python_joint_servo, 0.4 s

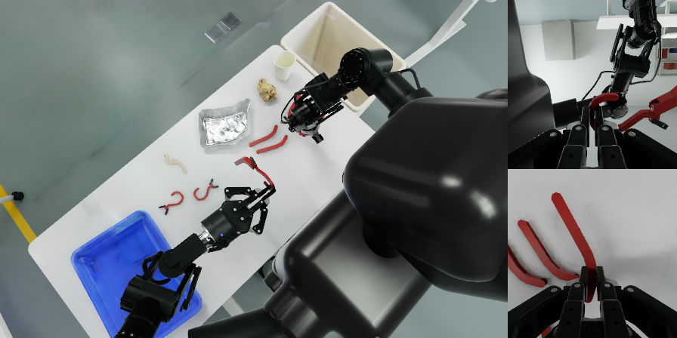R joints 78 -10 -48 71 -104 40 13, 290 -271 63, -5 -28 -96, -98 20 -1, 13. L joints -76 61 20 -119 110 36 -31, 193 48 414, -6 -99 -11, 100 -7 4, 8. Camera 112 169 1121, 19 -18 -96, -67 -74 0
right.servo_j([1.361, -0.182, -0.836, 1.246, -1.822, 0.694, 0.222])
right.gripper.move(0.013)
left.servo_j([-1.329, 1.058, 0.357, -2.080, 1.916, 0.636, -0.548])
left.gripper.move(0.008)

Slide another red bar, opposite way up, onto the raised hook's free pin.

right.servo_j([1.420, -0.221, -0.695, 1.256, -1.527, 0.933, 0.079])
right.gripper.move(0.000)
left.servo_j([-1.297, 1.060, 0.345, -2.081, 1.923, 0.625, -0.546])
left.gripper.move(0.000)
